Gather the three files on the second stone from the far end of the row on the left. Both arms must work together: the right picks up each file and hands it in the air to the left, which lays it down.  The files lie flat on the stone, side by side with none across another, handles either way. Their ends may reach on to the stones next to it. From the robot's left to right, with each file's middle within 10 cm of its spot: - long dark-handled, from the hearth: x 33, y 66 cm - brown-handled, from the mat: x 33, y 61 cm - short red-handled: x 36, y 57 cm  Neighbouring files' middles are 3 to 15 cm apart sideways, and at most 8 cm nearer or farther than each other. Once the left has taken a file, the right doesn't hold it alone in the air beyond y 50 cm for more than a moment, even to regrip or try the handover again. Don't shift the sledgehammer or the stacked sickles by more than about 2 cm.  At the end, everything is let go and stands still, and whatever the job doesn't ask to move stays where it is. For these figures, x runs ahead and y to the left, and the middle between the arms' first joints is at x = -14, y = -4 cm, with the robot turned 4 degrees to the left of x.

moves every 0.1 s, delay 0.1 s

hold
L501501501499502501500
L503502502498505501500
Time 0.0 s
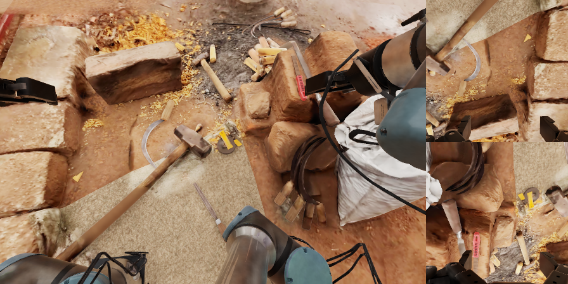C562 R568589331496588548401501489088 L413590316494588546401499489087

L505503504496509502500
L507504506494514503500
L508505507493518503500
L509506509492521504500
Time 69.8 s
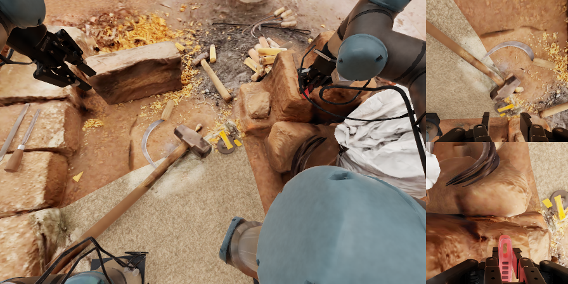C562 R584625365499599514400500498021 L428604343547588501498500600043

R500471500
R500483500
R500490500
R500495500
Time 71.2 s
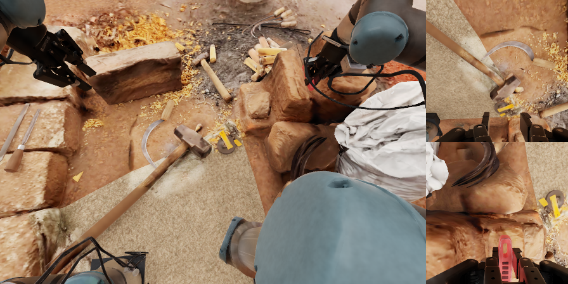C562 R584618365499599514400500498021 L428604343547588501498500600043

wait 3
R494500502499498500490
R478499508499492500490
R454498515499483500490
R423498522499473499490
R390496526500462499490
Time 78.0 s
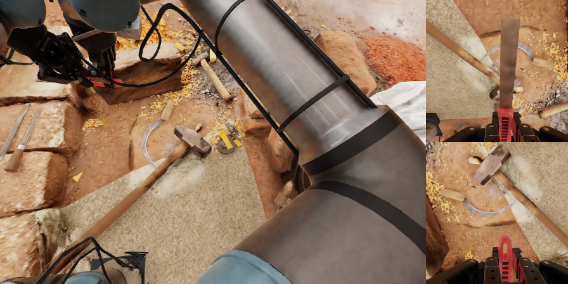C562 R441604343486599500502500400021 L428604343547588501498500600020

R501492500500501500540
R502485500500500500540
R504472500500500500540
R506461500500500500540
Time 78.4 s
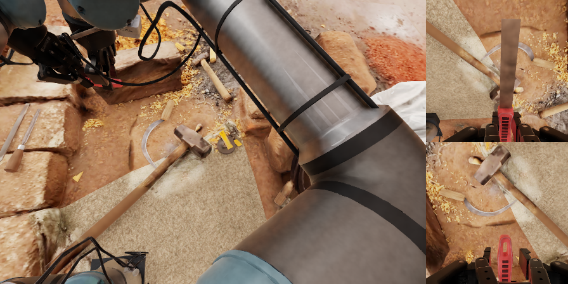C562 R441601343486599500501500400057 L428604343547588501498500600020

R507458501500500500530
R506458501500500500526
R505469501500500500525
R503480500500500500515
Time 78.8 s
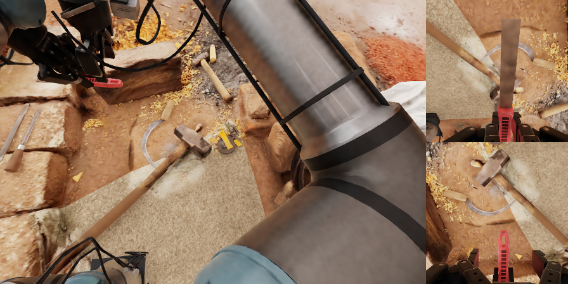C562 R442592343486599500501500400078 L428604343547588501498500600020

R502489500
R501495500
hold
hold
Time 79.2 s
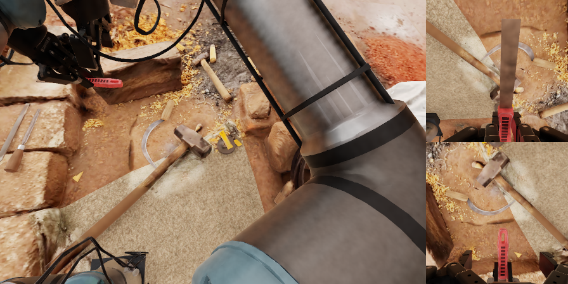C562 R443588343486599500501500400087 L428604343547588501498500600020

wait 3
L498501502500499501490
L492507507500496501490
L483517515500490502490
L472529524500484503490
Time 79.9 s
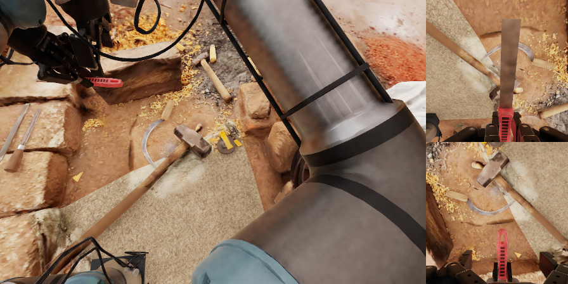C562 R443588343486599500501500400087 L427604344547588502496500600020

L460543531499477504490
L448554537499471504490
L437564540499465504490
L426572541499460504490
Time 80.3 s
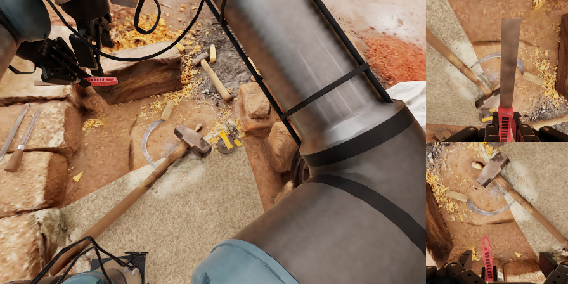C562 R443588343486599500501500400087 L418615352543590510477500597020

L417578538499455503490
L410582533500452503490
L405584526501449502490
L402584518502447501490
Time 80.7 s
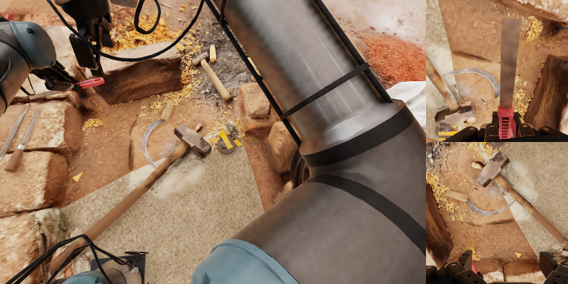C562 R443589343486599500501500400087 L398633362533591525443499582020

L402581509503447500490
L404578500504447498490
L408572491505449497490
L414566484506452497490
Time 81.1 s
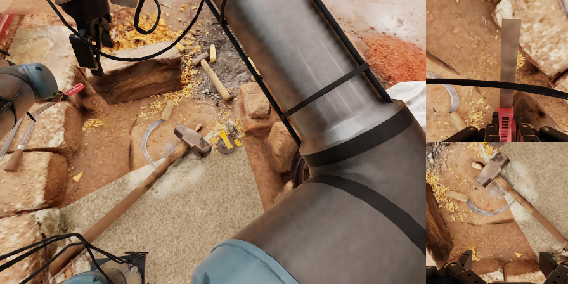C562 R443589343486599500501500400087 L374652365519590539413497549020

L422558479507455496490
L432550476507460496490
L442542475506465497490
L454533477505472497490
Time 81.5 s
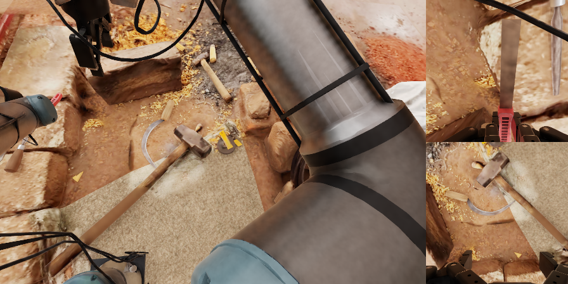C562 R443589343486599500501500400087 L356665360506587549401498515020

L467524482504480498490
L479516487502487498490
L489510492501493499490
L494506495501496499490
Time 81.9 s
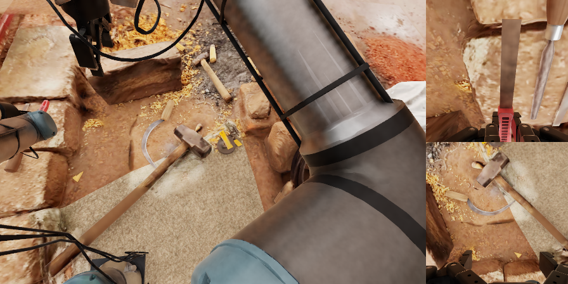C562 R443589343486599500501500400087 L349671357499586552400500499020

L497504497
L499502498
L500502498
L500502498
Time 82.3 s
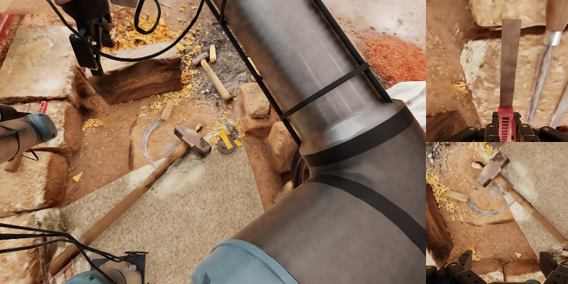C562 R443589343486599500501500400087 L348671356499585552400500497020

L500502498
L500502499
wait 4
L500504499
L500506499
L500509500
L500510500
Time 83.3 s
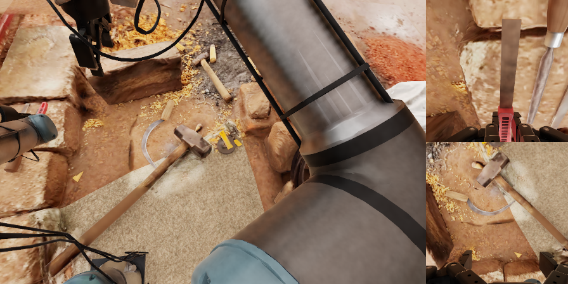C562 R443589343486599500501500400087 L348672356499585552400500497020

L501510500
L501509500
L501508500
L501507501
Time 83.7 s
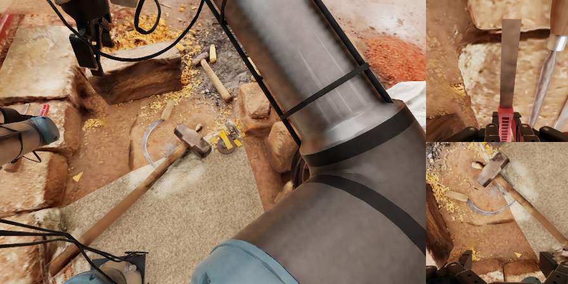C562 R443589343486599500501500400087 L348675356499585552400500497020

L500507501
L500506501
L500506501
L501505501
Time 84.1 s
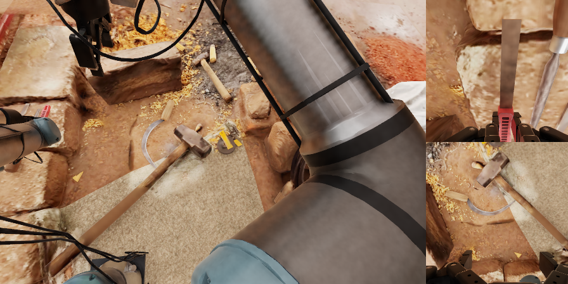C562 R443589343486599500501500400087 L348676356499585552400500497020

L501505501
L501504501
L501504501
L501504501
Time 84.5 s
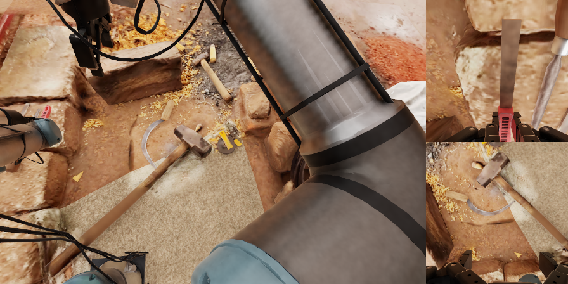C562 R443589343486599500501500400087 L348677356499585552400500497020

L501504501
L501504501
L501504501
L501504501
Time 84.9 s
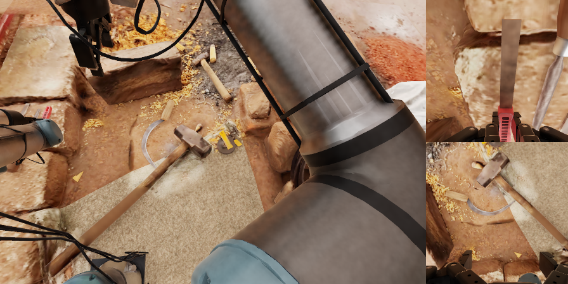C562 R443589343486599500501500400087 L348678356499585552400500497020

L501504500
L501504500
L501503500
L500502501
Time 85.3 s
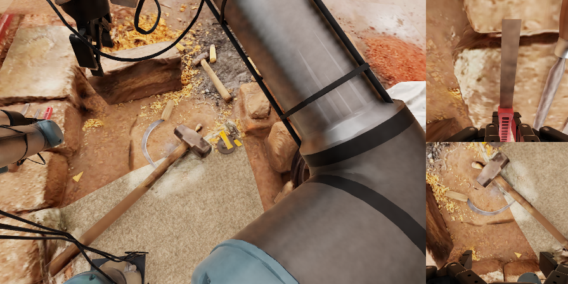C562 R443589343486599500501500400087 L348679356499585552400500497020

hold
hold
L500500501500500501515
L500499501500500501515
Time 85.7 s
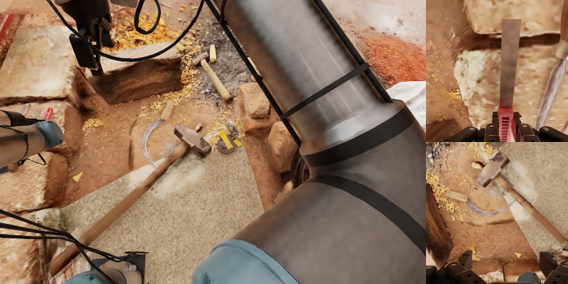C562 R443589343486599500501500400087 L348680356499585552400501497020

L500489501500500501515
L501480501500501500515
L502460498500501500514
L503443497
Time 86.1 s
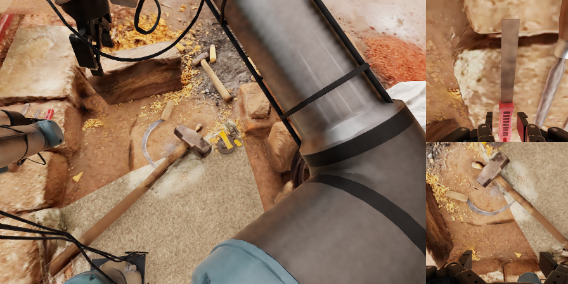C562 R443589343486599500501500400087 L348678356499586552400500497035

L506430490501500500540
L509423484501500500540
L512419479501500500540
L513418475500500500540
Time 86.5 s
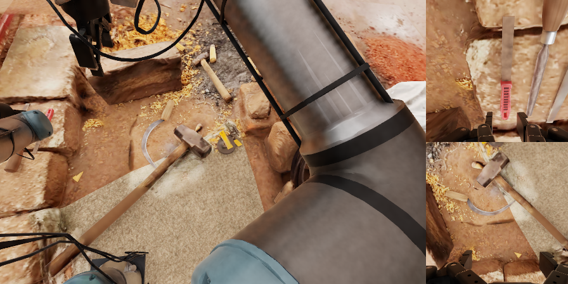C562 R443589343486599500501500400087 L350661354499585552400500498045

L513425475500500500540
L512433477500500500527
L509452483500500500513
L506468489500500500512
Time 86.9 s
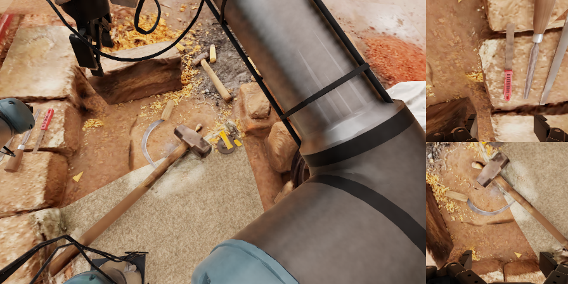C562 R443589343486599500501500400087 L352644348499585552400500497081

L503481494500500501507
L502490497
L501494498
L500496499
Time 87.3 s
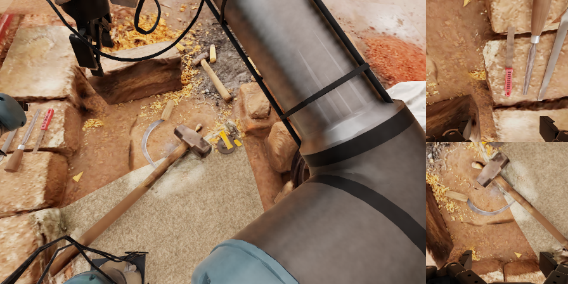C562 R443589343486599500501500400087 L353640347499586552400500497087

L501497500
L501498500
hold
hold
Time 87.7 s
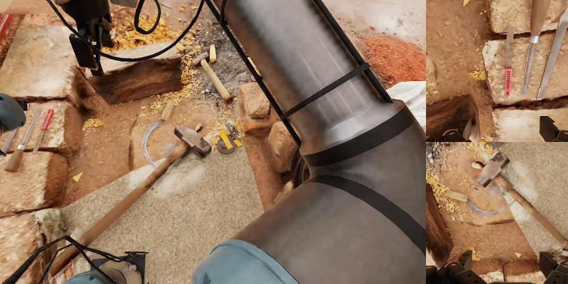C562 R443589343486599500501500400087 L353640346498586552400500497087

hold
hold
hold
hold
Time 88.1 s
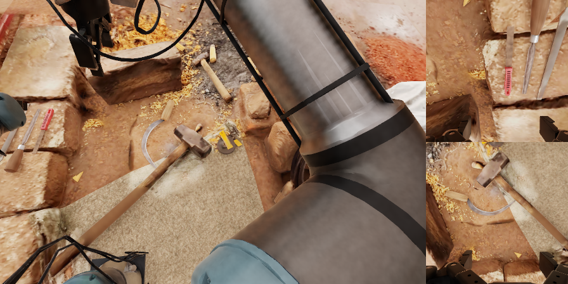C562 R443589343486599500501500400087 L353640347498585552400500497087

hold
hold
hold
hold
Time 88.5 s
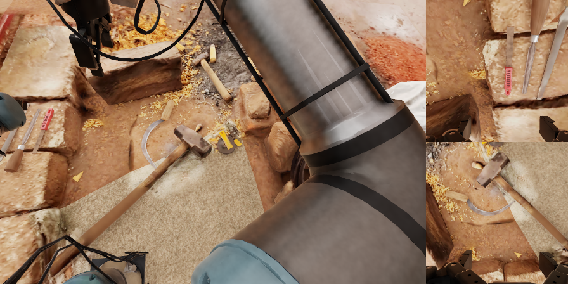C562 R443589343486599500501500400087 L353640347498585552400500497087

hold
hold
hold
hold
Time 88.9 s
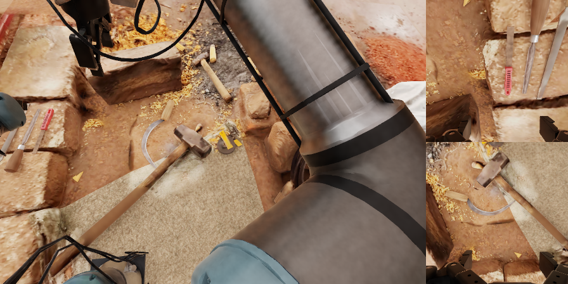C562 R443589343486599500501500400087 L353640347498585552400500497087

done
